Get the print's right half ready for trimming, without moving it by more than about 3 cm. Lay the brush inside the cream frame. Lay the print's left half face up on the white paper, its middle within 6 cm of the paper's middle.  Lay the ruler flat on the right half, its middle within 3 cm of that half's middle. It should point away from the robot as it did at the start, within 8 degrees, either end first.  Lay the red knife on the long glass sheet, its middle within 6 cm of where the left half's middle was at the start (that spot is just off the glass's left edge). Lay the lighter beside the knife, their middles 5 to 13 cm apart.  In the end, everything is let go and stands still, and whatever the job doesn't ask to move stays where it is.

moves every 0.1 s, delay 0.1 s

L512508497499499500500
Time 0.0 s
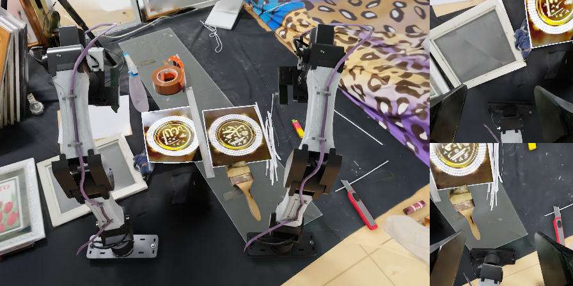C553 R567687424498588547600502502087 L430686419497588548600501505087

L525516494
L544527489498497500493
L554528486501493500493
L559529485503489500490
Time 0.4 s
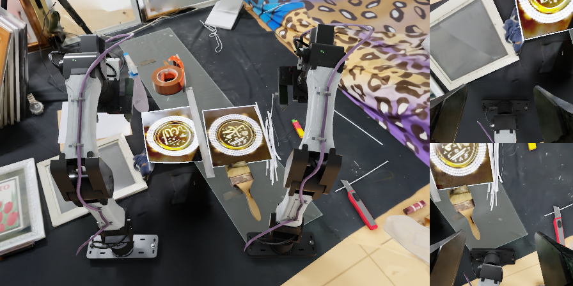C553 R567687424498588547600502502087 L441695416500591541600500500083

L560532487503486500494
L559534490503483499492
L560536492503482499495
L560536493504481499491
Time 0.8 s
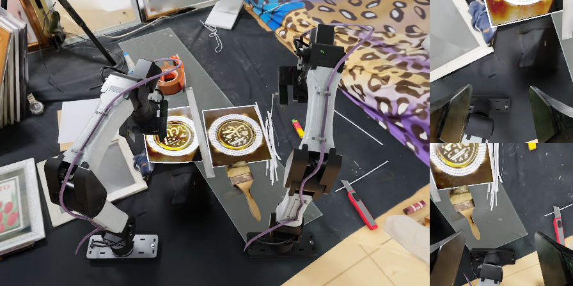C553 R567687424498588547600502502087 L464708409498593537600502501073

L562538494503482499494
L564542494502482499491
L564543494501483499495
L565543493501483498492
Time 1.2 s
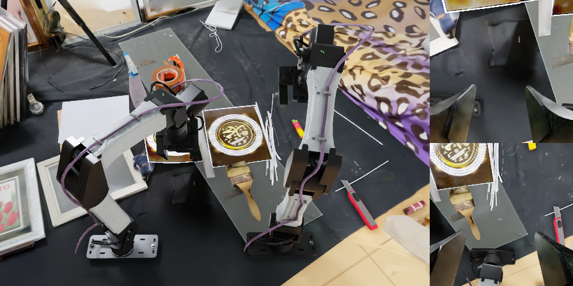C553 R567687424498588547600502502087 L486722404494594535600503508062

L566543492501484498494
L567542491501485498492
L569539492502486497495
L570534495502487495494
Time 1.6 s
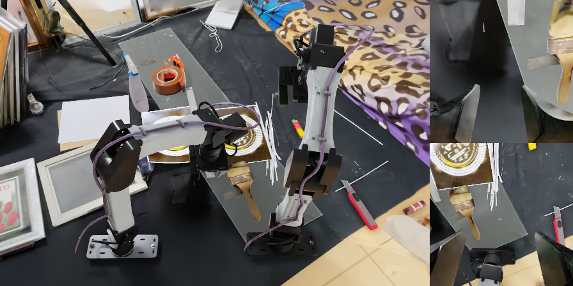C553 R567687424498588547600502502087 L507739398489595529598506516053

L568531496502487495500
L559528496502488496500
L551525494501490497500
L537518494500492498500
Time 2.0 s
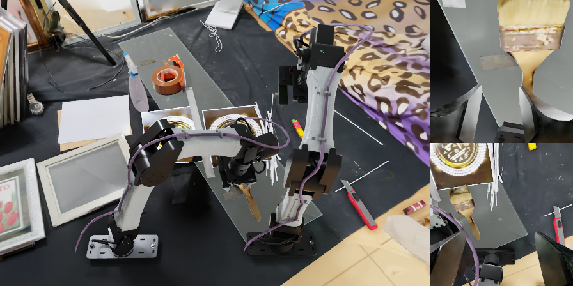C553 R567687424498588547600502502087 L528751396490595529597503524048

L528513496500493499500
L516506498500495499500
L508503499500496500500
L502500498500497501500
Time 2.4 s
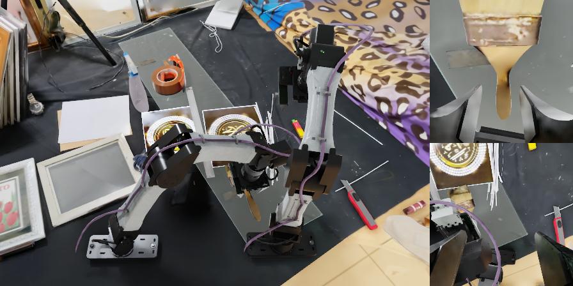C553 R567687424498588547600502502087 L536756395490595529596501529048

L502500498
L502500498
L502500498
hold
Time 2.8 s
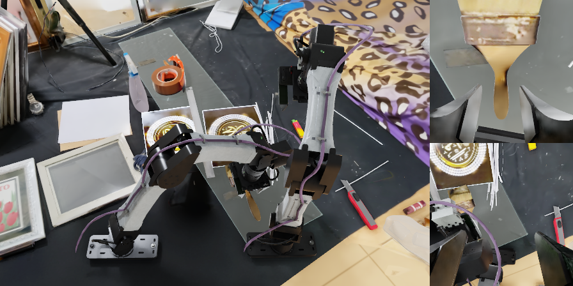C553 R567687424498588547600502502087 L537756395491595529595500530048

L496501498
L494501499499500503500
L494500499
L496500500
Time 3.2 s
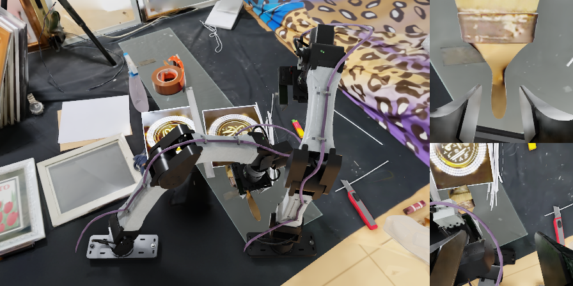C553 R567687424498588547600502502087 L538756395490595529595500531048

L497500500
hold
hold
hold
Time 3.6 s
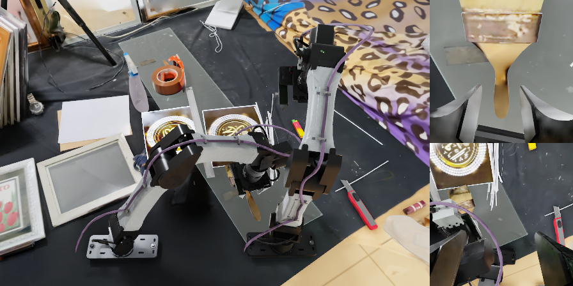C553 R567687424498588547600502502087 L537756395489595528595502531048

L500503501
L500506501500499500500
L500508500
L501510500
L501511501
L501512501
L502513501
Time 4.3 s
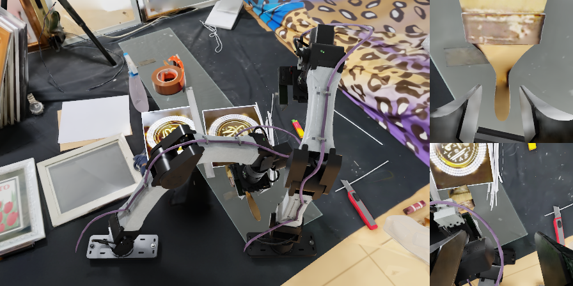C553 R567687424498588547600502502087 L537757395488595528595503531048

L502515501
L501516500
L500517500
L501517500
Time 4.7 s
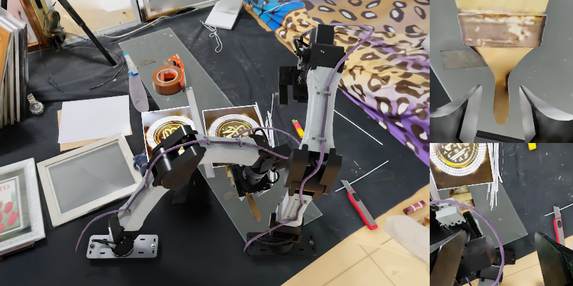C553 R567687424498588547600502502087 L537759395488595528595503531048

L502516501
L502516501
L501516501
L501516500
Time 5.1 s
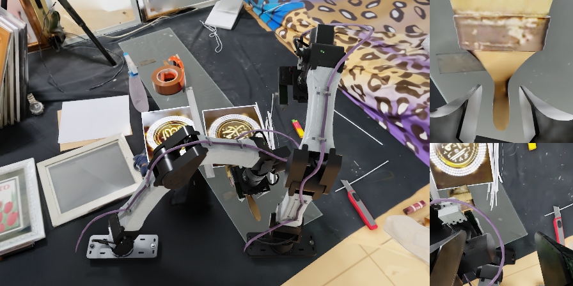C553 R567687424498588547600502502087 L537761395488595528595503531048

L500500500500500500500
L500500500
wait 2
L501501500500500500461
L501501500500500500461
L501500500500500500478
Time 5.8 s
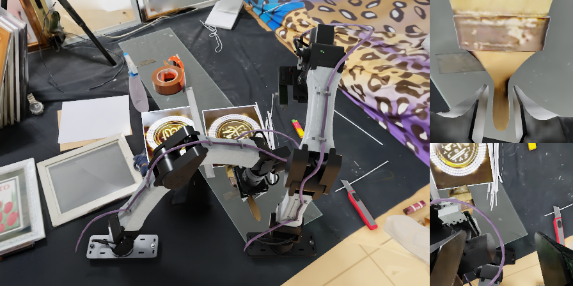C553 R567687424498588547600502502087 L537761395488595528595503531026

L501500500500500499489
L500500500500500499489
L500500500500500499489
L501492500
L500484500
L500470500
L501457500
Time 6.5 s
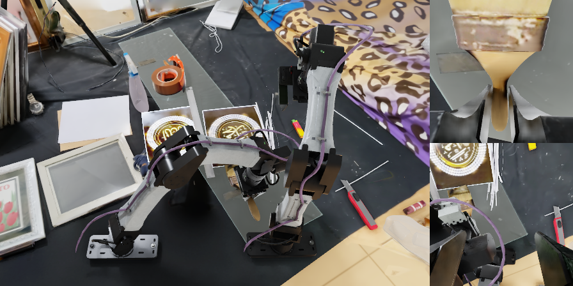C553 R567687424498588547600502502087 L537761395487595527595504531021

L500462500
L498471499
L494481498
L496483498
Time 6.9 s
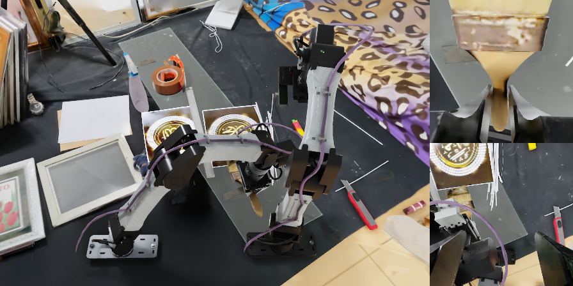C553 R567687424498588547600502502087 L538755395487595527595504531021

L499483499
L500483500
L501483500501500497490
L502485501501500497490
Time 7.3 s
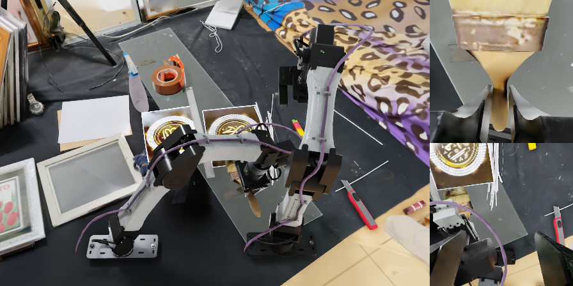C553 R567687424498588547600502502087 L537754395486595527595506531021

L502490501
L501496501
hold
hold
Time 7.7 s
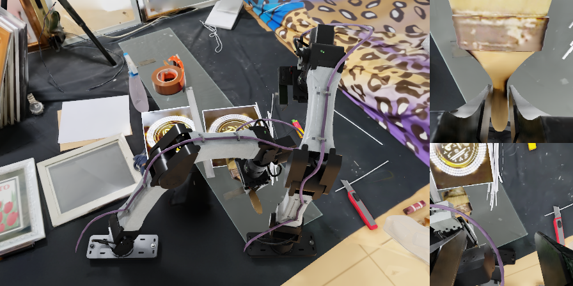C553 R567687424498588547600502502087 L537750395488595528595503531021

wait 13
L490496501
L479490502
L457482503500502500490
L439475506501503500490
L426478510501508499490
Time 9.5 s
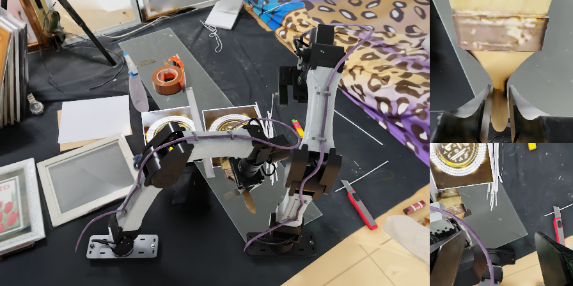C553 R568687424498588547600502502087 L529747394487596526595505531021

L423485512501513498490
L422497511501518498490
L424503511501522498490
L426505511501525498490
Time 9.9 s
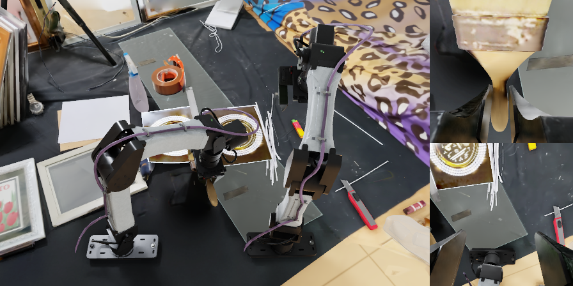C553 R568687424498588547600502502087 L501741396489596526597505525021

L427504513502526497490
L427504513502527498490
L427504512502528498490
L428505512502530499490
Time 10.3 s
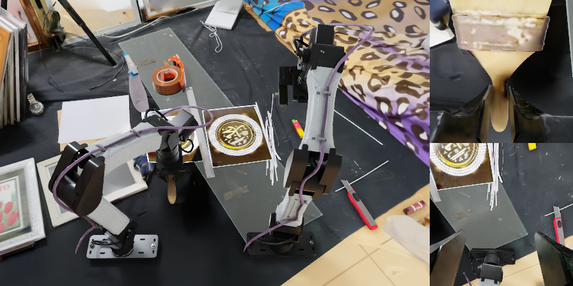C553 R568687424498588547600502502087 L473741398495596526599503510021

L427506512502531499490
R491509506499499500500 L427506512502533499490
R482518512498498500500 L427506512503534498490
R467533522497498500493 L427506513504536498490
